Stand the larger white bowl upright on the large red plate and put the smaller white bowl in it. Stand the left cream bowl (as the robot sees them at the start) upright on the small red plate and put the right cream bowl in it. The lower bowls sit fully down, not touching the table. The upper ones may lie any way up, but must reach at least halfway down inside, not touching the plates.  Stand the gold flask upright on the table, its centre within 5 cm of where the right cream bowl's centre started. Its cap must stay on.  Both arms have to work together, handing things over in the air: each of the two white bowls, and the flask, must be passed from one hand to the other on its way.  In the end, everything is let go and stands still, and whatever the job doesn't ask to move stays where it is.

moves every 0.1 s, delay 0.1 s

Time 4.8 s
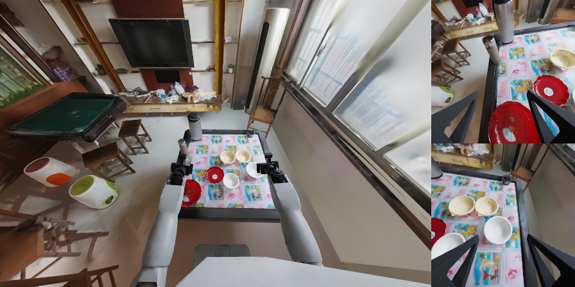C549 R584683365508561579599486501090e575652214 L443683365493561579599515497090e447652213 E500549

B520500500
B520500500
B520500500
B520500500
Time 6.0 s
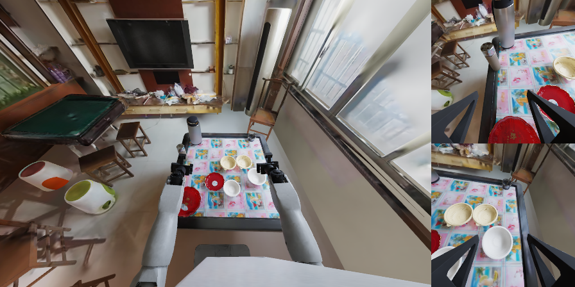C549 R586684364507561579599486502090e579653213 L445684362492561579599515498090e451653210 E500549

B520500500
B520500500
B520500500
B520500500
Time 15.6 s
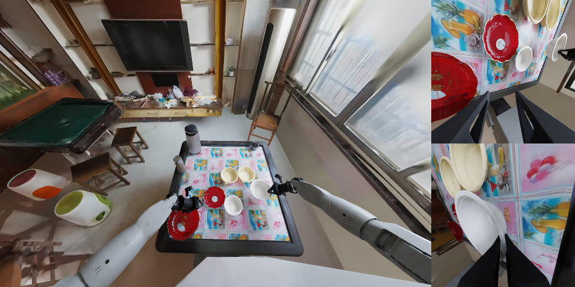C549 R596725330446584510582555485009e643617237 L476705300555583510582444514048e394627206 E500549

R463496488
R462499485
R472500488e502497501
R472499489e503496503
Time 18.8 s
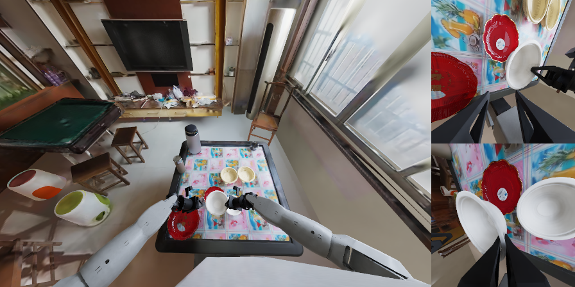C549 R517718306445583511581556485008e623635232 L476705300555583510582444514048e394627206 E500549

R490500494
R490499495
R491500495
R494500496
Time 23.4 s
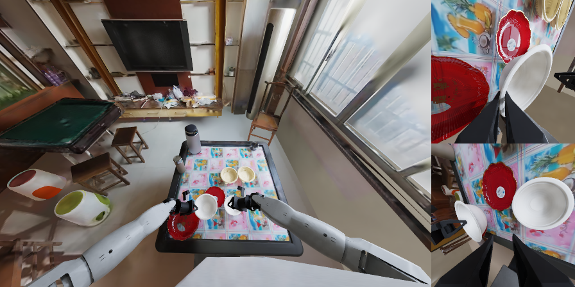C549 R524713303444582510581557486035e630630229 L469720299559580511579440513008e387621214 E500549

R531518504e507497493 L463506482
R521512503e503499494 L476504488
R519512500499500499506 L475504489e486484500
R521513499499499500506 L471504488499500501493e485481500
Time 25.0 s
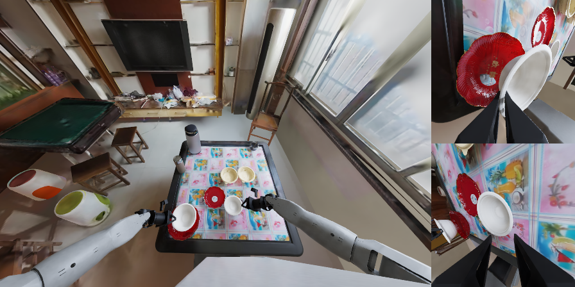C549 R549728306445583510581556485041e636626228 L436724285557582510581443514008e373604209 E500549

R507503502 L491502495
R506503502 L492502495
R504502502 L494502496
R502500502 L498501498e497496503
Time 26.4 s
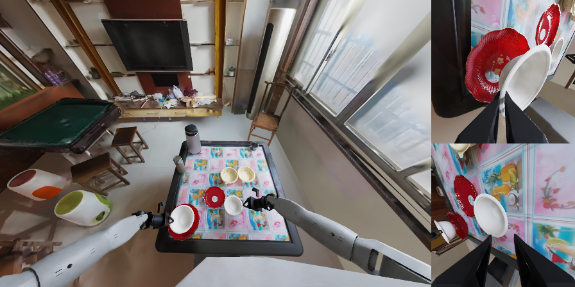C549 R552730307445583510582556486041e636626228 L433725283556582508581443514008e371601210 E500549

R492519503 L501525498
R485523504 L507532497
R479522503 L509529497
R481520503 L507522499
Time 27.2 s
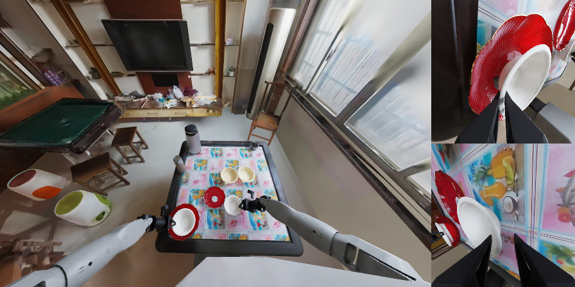C549 R547743308446584509583555485041e626633231 L433739281556583508581444515008e378611211 E500549

R498500501500501500474 L501501499500501500519
R498499501500501500492 L502501498
R499500500500500500492
R500500500500500500492
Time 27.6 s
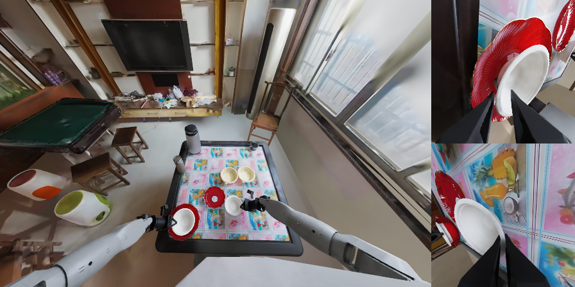C549 R547743308446584510583554486008e626633232 L433739282556583509581444515030e378611211 E500549

hold
R499494500 L497495499
R499488500 L492489499
R498475499 L493478499
R500465501 L490470500
R498470498 L505473502499500501505
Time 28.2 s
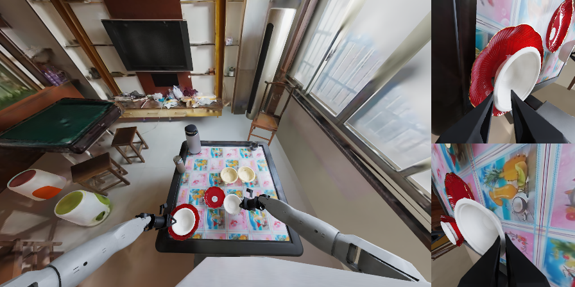C549 R544736309446584510583555486008e628632231 L432733283557582509581443514030e376608211 E500549

R491478495 L520480505499500501505
R489485494 L526484507
R479488494 L535485508
R475491494 L534486508
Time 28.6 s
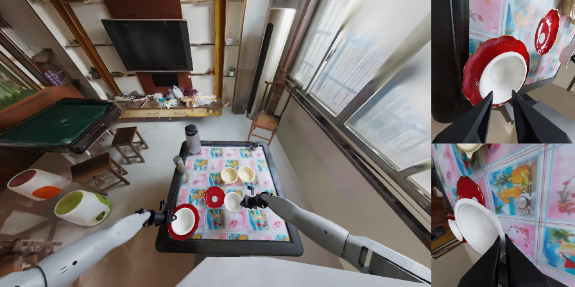C549 R545728310448585511583553486008e632629230 L435725286554583510582445514035e373604211 E500549

R472492495 L535484510
R470491495 L537483512501500499506
R471491494 L536482514501500500506
R471491493e486510495 L536483512
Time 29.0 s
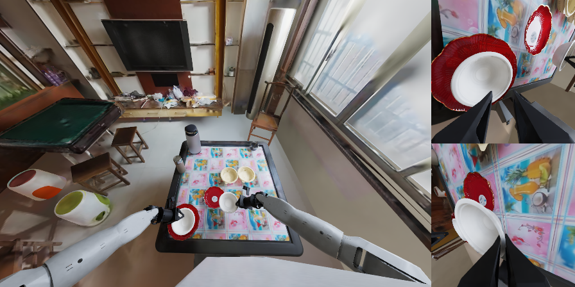C549 R535725308448585511584553486008e628631230 L448720289553584509583446515038e375607211 E500549

R470491493e484511494 L536483513
R469493492 L536483513
R471492494 L535482513
R474492496 L533483512500500498505
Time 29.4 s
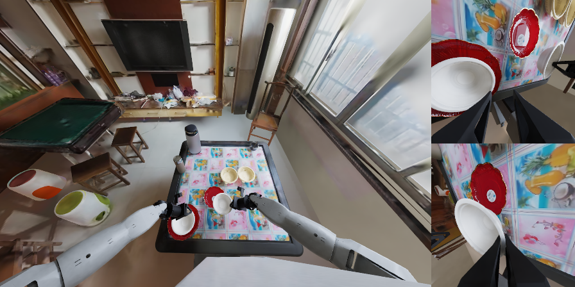C549 R524722306448585510583553486008e623635229 L460714294553584509583446515040e378611214 E500549

R478492497 L528486510500500499505
R481494497 L523489508
R484495497 L520491506
R487496497 L516492505
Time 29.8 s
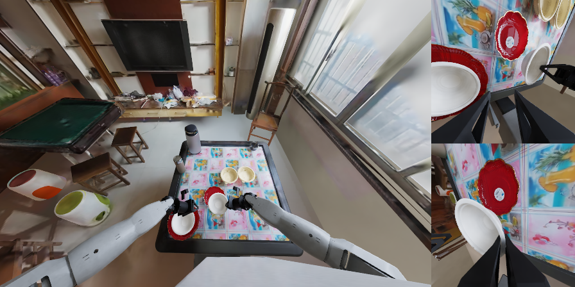C549 R518720305448585511583553486008e620637229 L469710297553584509583446515044e381614216 E500549

R490496498 L512494503
R492497498 L510495503
R492497498 L509496502e500500507
R492497498 L510495503e500499508
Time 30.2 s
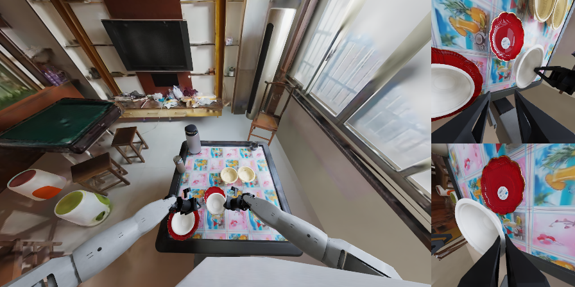C549 R514719305447584510583554486008e618638229 L473708299553584509583446515044e383616217 E500549

R492497498 L509494505
R492497498 L507495504
R493498498 L506496503
R494498498 L506497501
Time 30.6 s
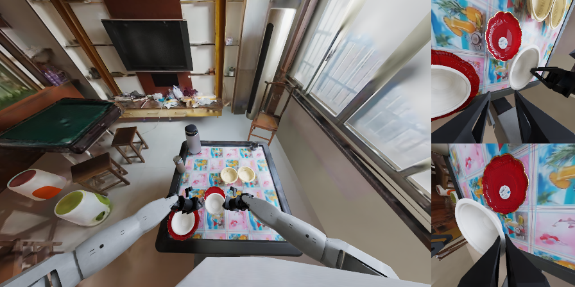C549 R513718304447584510583554486008e617638229 L476707299553584508583446515044e383616219 E500549

R496498498 L504498501
R498499499 L503499501
R498499499 L503499501
R498499499 L502499500
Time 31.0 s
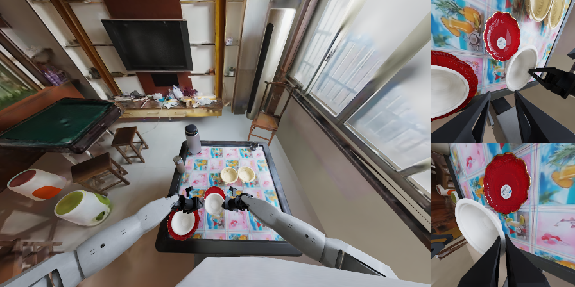C549 R512718304447584510583554486008e617638229 L477706300554584508583446515044e383617219 E500549

R498499499
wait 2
L503501503502500503500
L506501506503500506500
L514505509503501506500
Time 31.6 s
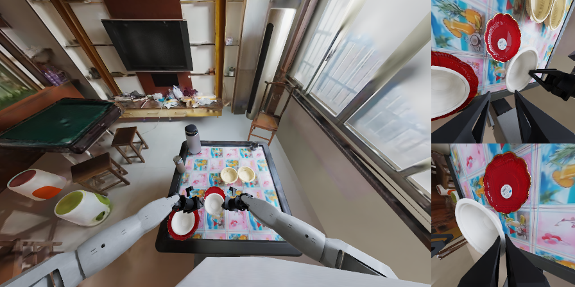C549 R511718304447584510583554486008e617638229 L477706301551586510584448515044e384618220 E500549

L520510511503501505500
L520519508502500502500
L516525506
L510522503
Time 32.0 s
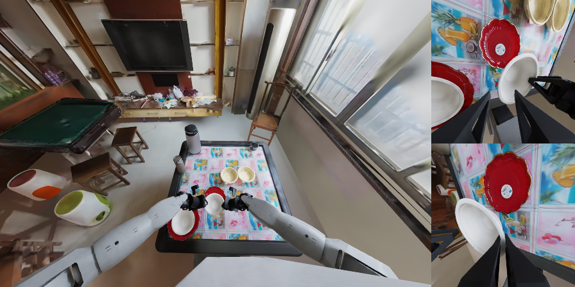C549 R511718304447584510583554486008e617639229 L483711304546588513587453512044e390623222 E500549

L508515503
L504506503501500500460
L502501503501500500460
L500500501500500500472
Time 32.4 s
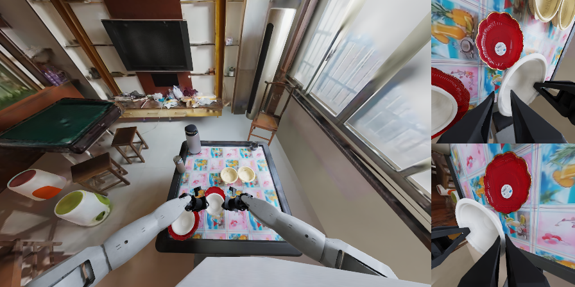C549 R511718304447584510583554486008e617639229 L486717304545588512587453512019e394626223 E500549

L501500500500500500492
L500500500500500500492
L501499501500500500492
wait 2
R500500500500500500524
R500500500500500500524
R500500500500500500519
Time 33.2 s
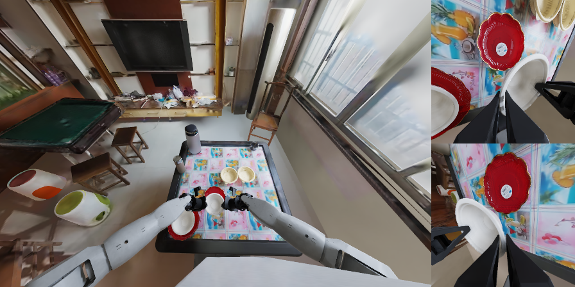C549 R511718304447584510583554486012e617639229 L486717304545588512588453512010e394626223 E500549

hold
hold
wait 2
R504494500 L499501499
R508488499 L498501499
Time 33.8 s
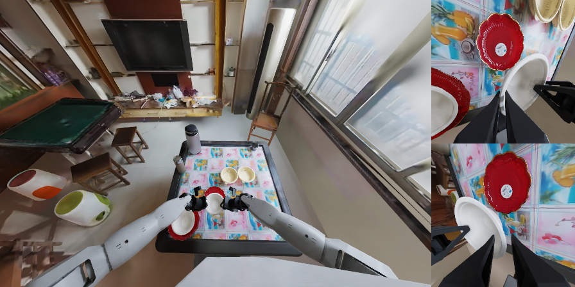C549 R511718304447584510583554486031e617638229 L486717305545588512588453512009e394626223 E500549

R516483503500502500500 L491502496
R525482508500504500500 L484503494
R527494519501507500500 L475505490500500499492
R525507526501509500500 L464508486
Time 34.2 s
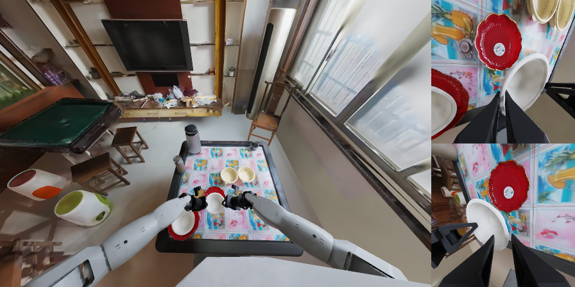C549 R515710306446583512581556483031e621636228 L486716304548587513586451512009e393625222 E500549

R521513525500509500500 L463509485499500501492
R518513525500510500506 L464508486498500500492
R516512529500510501506 L465507487
R517513531500511501500 L463508486499500500492e485485487
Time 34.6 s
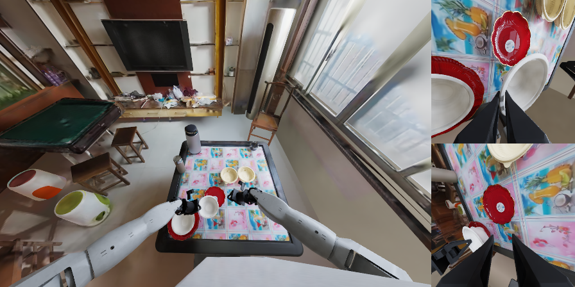C549 R524714316448583520578556473035e622636229 L474718300550586513585449513009e386620219 E500549

R512509519500507500500e491505498 L473507489e491491490
R511508520501506501500e490506499 L475508486
R512511524501508501500 L473507484498501499492
R518517527500510500500 L466507485
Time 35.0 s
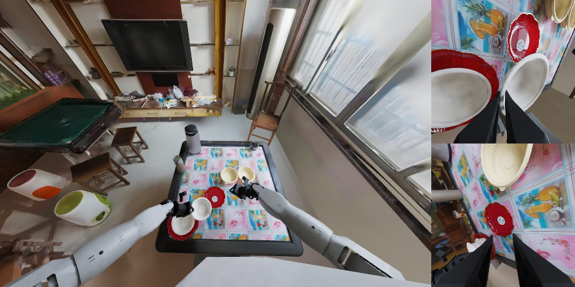C549 R530717328448581527573558464036e618637230 L464719297551585513584448513009e382615215 E500549

R512511517500506500500 L472507488
R511509518500506501505 L471507488
R515508528501509501505 L471506488499500499492
R519511535501512500500 L466507485
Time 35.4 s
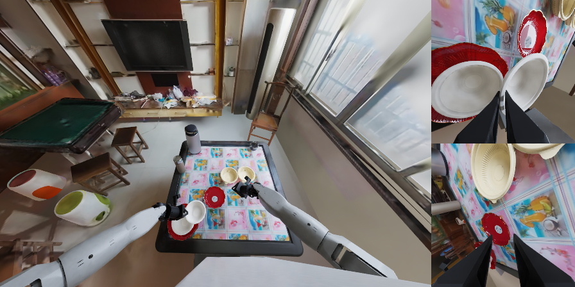C549 R534722332450581530570558458039e615639231 L455721293551586512585448513009e378611214 E500549

R517511531501510501500 L463509484
R512510525500508501500 L466508486498500501492
R511508520500507500500e486505506 L475505489
R509506518501506500500e487504504 L480504491
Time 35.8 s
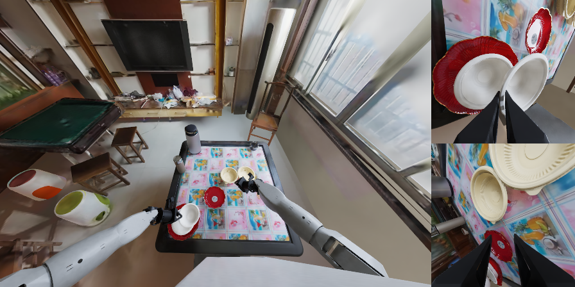C549 R541726345455580538562559448041e610640235 L444722289553584511583445514009e374605212 E500549

R506506512500504501500 L484504492
R505507506 L487504493
R505504507500502500500 L489503494
R504502509501503500500 L489503494
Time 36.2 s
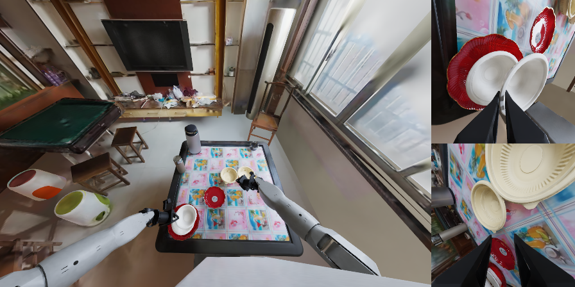C549 R544729350456580541559560445041e607641236 L440723287554584511583445514009e373604211 E500549

R503502509 L489503494499501500492
R504502508500502500500 L488503494
R506503508500502500500 L489503495
R505502507500502500500 L490502496
